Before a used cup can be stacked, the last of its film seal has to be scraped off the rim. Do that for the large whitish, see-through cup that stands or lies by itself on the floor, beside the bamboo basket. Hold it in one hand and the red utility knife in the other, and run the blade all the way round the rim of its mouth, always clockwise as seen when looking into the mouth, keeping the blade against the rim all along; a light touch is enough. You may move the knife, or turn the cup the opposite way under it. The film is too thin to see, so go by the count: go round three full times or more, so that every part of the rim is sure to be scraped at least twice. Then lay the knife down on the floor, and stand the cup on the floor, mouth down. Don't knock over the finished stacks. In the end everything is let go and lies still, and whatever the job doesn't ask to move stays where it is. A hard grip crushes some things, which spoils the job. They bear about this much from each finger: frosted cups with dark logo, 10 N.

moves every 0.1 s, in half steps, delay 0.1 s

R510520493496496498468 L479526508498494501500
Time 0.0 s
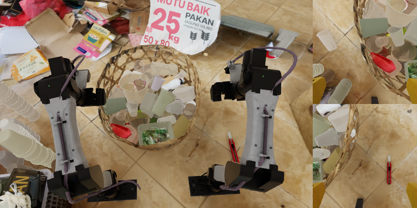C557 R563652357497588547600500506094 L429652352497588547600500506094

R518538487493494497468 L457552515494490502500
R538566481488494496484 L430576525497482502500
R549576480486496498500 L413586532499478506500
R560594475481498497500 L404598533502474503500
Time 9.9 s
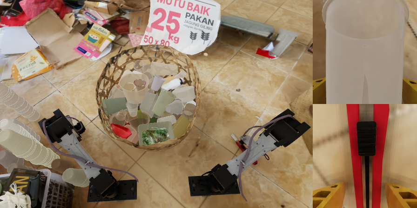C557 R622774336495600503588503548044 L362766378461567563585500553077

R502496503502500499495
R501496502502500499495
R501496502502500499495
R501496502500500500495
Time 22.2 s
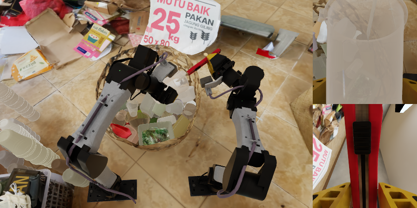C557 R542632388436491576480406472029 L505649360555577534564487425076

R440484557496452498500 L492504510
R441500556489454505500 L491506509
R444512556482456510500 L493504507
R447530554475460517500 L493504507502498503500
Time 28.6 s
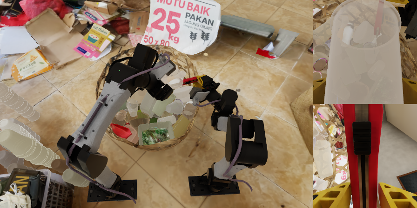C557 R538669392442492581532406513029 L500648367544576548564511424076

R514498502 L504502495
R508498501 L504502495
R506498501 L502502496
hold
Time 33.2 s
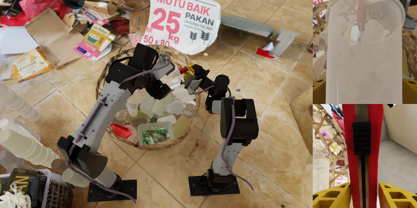C557 R528667405429488569533407518029 L498648369538576552563520425076

R557488453503542490500 L497496507504500502500
R557482453507542485500 L497496507505500504500
R555470457509538479500 L497496507505498504500
R552458456513536474500 L496498508505498504500
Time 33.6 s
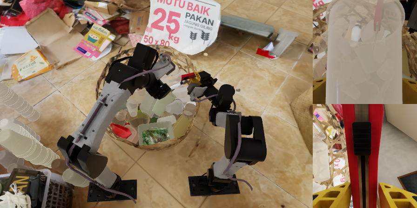C557 R536666395444492582532406512029 L498648370538576553562521425076

R544430462521530468500 L495498506505498504500
R538408466529526465500 L495500506
R528404473531518461500 L495500503
R516400477532510458500 L493500505
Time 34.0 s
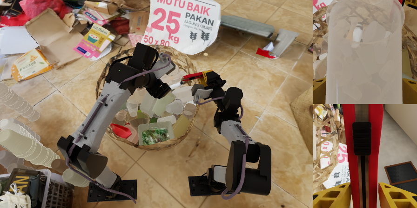C557 R543656388456492590519402500029 L498647370538575554562523425076

R495400496531500457500 L493500505502496503500
R480400509528492456500 L493500505503496505500
R467402523529484458500 L492500506503496505500
R457402525530478459500 L493500505
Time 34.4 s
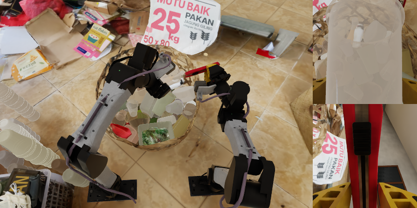C557 R545644387458491590499401489029 L497647371537575555562524425076

R446414535525470463500 L493500505
R437422539523464467500 L495500503502498503500
R429434542519458472500 L495500503
R426446544514456475500 L495500503502498503500
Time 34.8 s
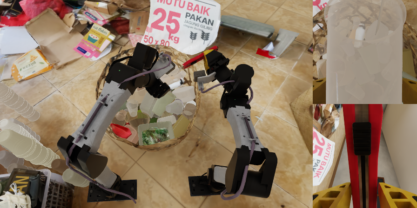C557 R540631393447489584483404477029 L497647371536575556562526426076

R421462548509452481500 L497500502
R421468551505450487500 L497500502502500503500
R421484551497448495500 L497500502
R424494551491448501500 L498500504502500503500
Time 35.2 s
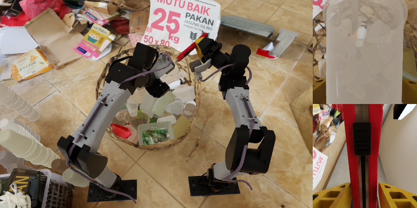C557 R532626403431493572480406472029 L496647372535574557562527427076

R424510551486450508500
R425520550479452512500 L498500501502502503500
R430538547471456518500
R436548545467460523500 L498500501502502503500
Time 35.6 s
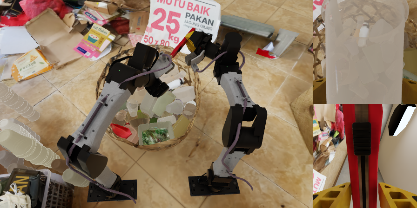C557 R523630413418495557489404475029 L496647372533574558562529427076

R443574540458468527500 L500500503
R447596540449474531500
R461602532447484532500 L501500502501502502500
R474610526444492535500
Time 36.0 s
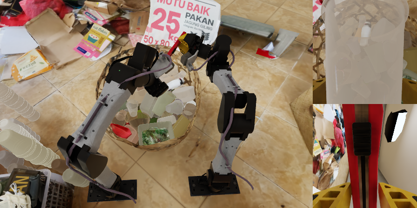C557 R517639419412490546503401486029 L495647373531574559562531428076

R492604510445500533500 L503498500503502500500
R510592500451506534500
R520584491456514531500 L501500502502502503500
R524586486457520530500 L498500501
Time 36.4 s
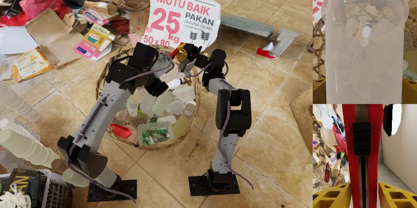C557 R516651418414485549518402503029 L495646373531574560562532428076

R536574478462526526500
R544550469473532521500 L501500502501502502500
R551526462482538513500 L501498502
R552520456487540506500
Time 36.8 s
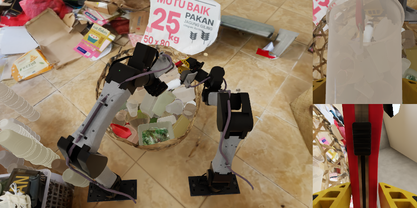C557 R522665412423487562531407518029 L494646373530574561561534429076

R551504454493540500500 L501498502503500500500
R551496457498538497500
R544488465501532494500 L500500503
R535488470501524492500
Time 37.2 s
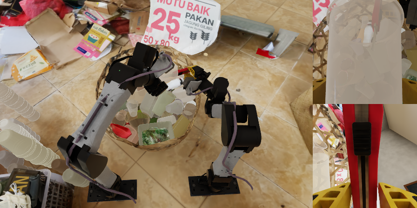C557 R529666403436490576534408517029 L495646374530573561561535429076

R523494481500516493500
R515494487501510494500
R507500495500506497500
R503504498
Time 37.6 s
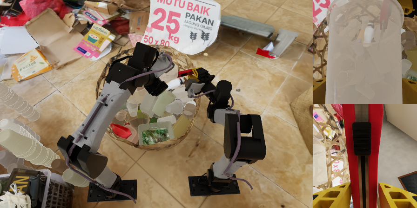C557 R533664399442492581533406514029 L495646374530573561561535429076

R501506502
hold
hold
hold
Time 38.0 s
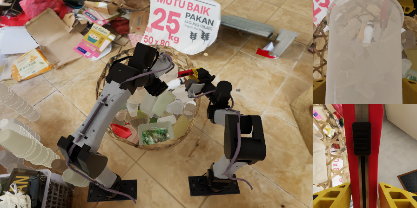C557 R533665399443492582533406513029 L495647374530573561561535428076

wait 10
R507498495500504497500
R511494492503508493500 L499498498
R519486485506512491500
R522478480508514490500
R528462478512516486500 L497496500
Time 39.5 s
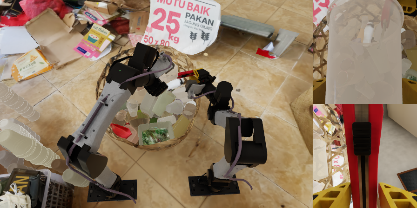C557 R534665398445494584531406513029 L495647374530573561561535428076

R535446480515520482500 L496496498
R535434490517520479500
R530426501519520475500 L499498498500498500500
R526426530519512475500 L497500495
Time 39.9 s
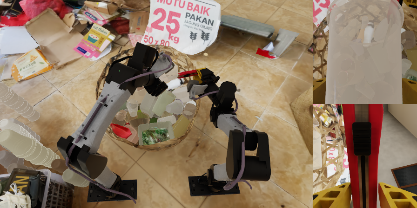C557 R537660394452496588523403509029 L494646374530573561561535429076

R523418554522504475500 L493502493
R552428574519500479500 L470508492497496507500
R575458586513498484500 L447516493494494512500
R598488556496508488500 L407522497491488519500
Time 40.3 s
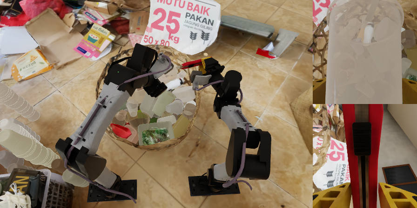C557 R544650403456495590513401500029 L493646372530573561561535429076

R601500519483514490500 L378524500487482524500
R597518488475518496500 L359528504485480528500
R593520476475522496500 L353530510485478528500
R584526463473522500500 L350526512487478526500
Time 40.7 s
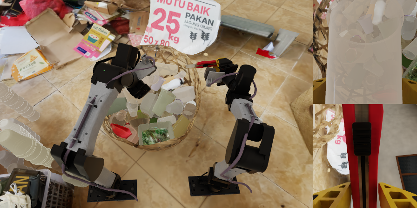C557 R562660406467514593512403519029 L473650372514580558564537433076

R581536458471522501500 L350522512486478529500
R580538454470524502500 L350524510483480529500
R579544452468526503500 L350526510482482530500
R580546454468526503500 L347530515482484530500
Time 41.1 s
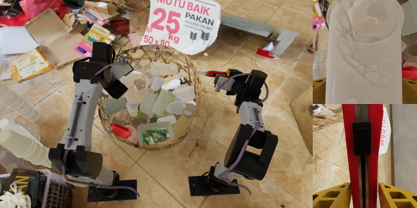C557 R575672397479537591520411541029 L448653373495585553569541440076

R582546457468528503500 L348534516480484531500
R583546454469528505500 L348542513477486533500
R583544454471528503500 L349548511474488533500
R583548451469528505500 L349556511470492533500
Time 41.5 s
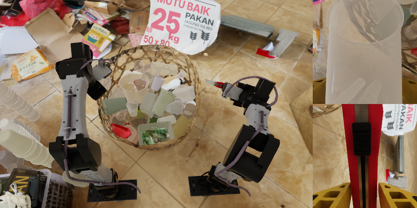C557 R585684388489556582531423556029 L426658373479587544569545444076

R582556450466528507500 L350562510465494534500
R581564448464530508500 L358580507459498531500
R580566447465532510500 L363590503454502532500
R577568443465534510500 L374600501450506530500
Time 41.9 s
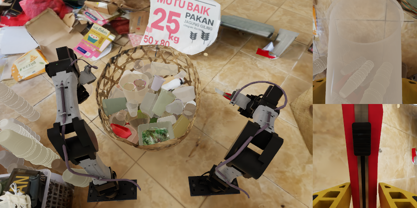C557 R598698374498575566548443567029 L400670374462589526564546439076

R576570442464534511500 L381606498446508528500
R575574440463536514500 L390610499445510526500
R577576439463536514500 L394610501447510525500
R574580438464538511500 L401610501447512525500
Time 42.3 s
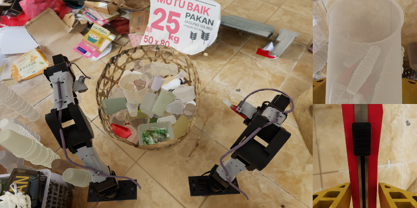C557 R607712361502589545563464568029 L383685375450587507556538427076

R573584437464538511500 L407612499446514523500
R571590438465538510500 L413616498443514523500
R572594440467538509500 L417620497443516523500
R565604440467536509500 L424626497444516522500
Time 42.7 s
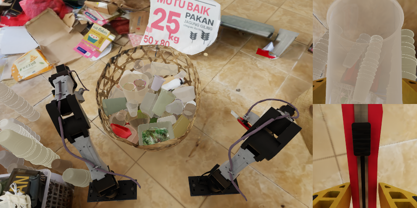C557 R616728349502597524577484561029 L370704376441580490547523415076

R563612444470534506500 L431630495445514519500
R551616454476528504500 L441630495451512517500
R538614461482524505500 L449628497457512515500
R518600477489514505500 L467616494468508510500
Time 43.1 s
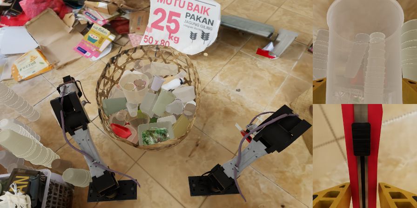C557 R622747339499600506586498551029 L361726377434571478538506408076

R505590489496508505500 L479606495477504506500
R503566500 L486582498488502504500
R500552500 L490564502493500505500
R500534500 L493542500
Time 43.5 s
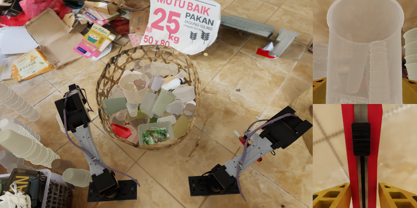C557 R623759336498600503587501549029 L359740377431568474534499406076

R500524500 L493530497495500503500
R503516500 L494524499
R503516500 L495522496494498502500
R503516500 L497522492493498500500
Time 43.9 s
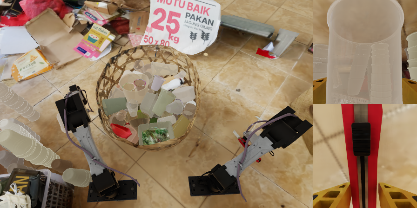C557 R623761336497600502587501549029 L359742378430567475534501406076

R503516500 L497522492493498500500
R501510502 L499520491493498500500
R505504507 L498514494
R506500508 L498504497
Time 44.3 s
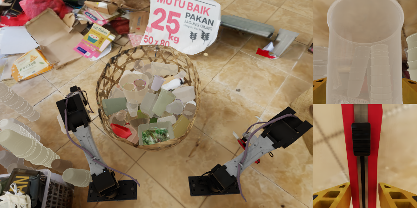C557 R622763335496600502588503548029 L358745377430566473534498406076

R506498508
R502498506
hold
hold
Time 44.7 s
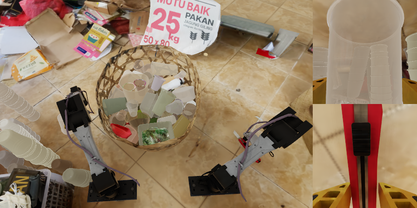C557 R623763336497600503588502547029 L358745377430566473534497406076

hold
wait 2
R500508500500498500500 L506510501503502490500
R500516500 L512520504506504481500
R499526498 L511526505509504474500
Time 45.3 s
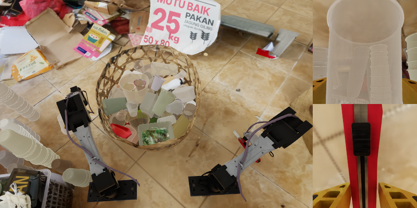C557 R623763336496600503588502547029 L358745377431567473534498406076

R499530498 L510528503508504470500
R499528498 L505530504509504474500
R500526500 L500532507508504480500
R500520500 L502534506504504488500
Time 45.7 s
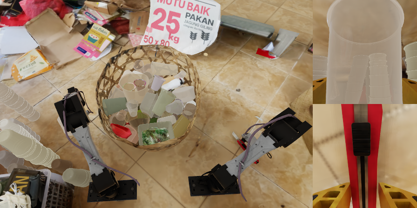C557 R623768336496600503588502547029 L358748376438574475535498406076

R503518500 L501538504501504494500
R502514499 L502536503499504496500
R503512500 L502532503499504496500
R500506500 L502520503501504494500
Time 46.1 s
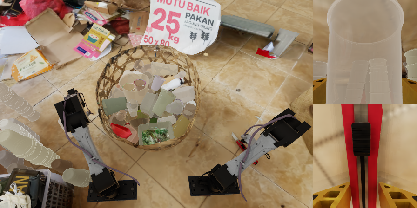C557 R623771336496600503588502547029 L358752376439575474535497407076

L500510507
L500508507
L500508507
L502508506
L502508506
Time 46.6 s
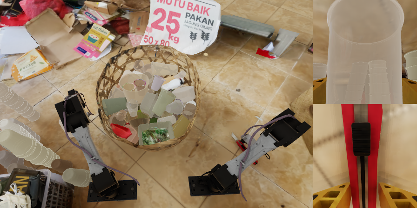C557 R623772336496600503588502547029 L358753376439575475535497406076

L502508503
L501506502
L503506500
L502504499
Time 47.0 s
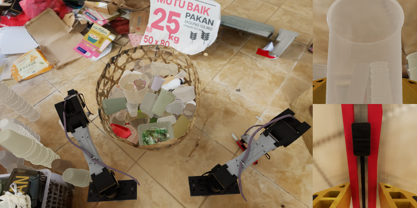C557 R623772336496600504588502547029 L358754377440576476534497406076

hold
hold
hold
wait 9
R495498496498500501540 L502494499498500501518
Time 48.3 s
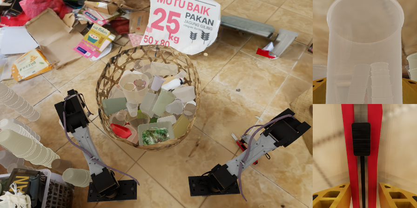C557 R623772336496600504588502547029 L358754377440577476534497406076

R490494492498500501540 L502488499501500502518
R485486489497500502523 L502476496498500501510
R481476487 L506464491
R490458492 L498430501
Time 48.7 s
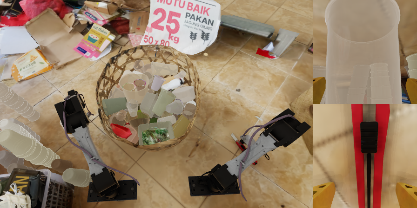C557 R621772335495600503588503547070 L359755376441577476534496406093

R499440498 L495398511505500504500
R512420506 L487362524511500509500
R515412511503500493500 L483336531515500511500
R523416516504500492500 L483342529515500511500
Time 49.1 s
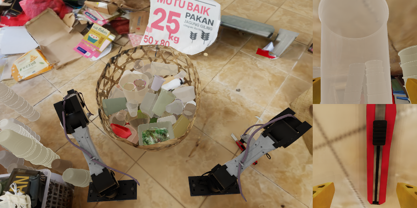C557 R620767334493600502588505547071 L360751374443577472533491406093

R531424520506500491500 L483360529515500511500
R526442516504500492500 L487392524513500508500
R526452516504500492500 L489412520510500508500
R522460514504500492500 L488426518510500508500
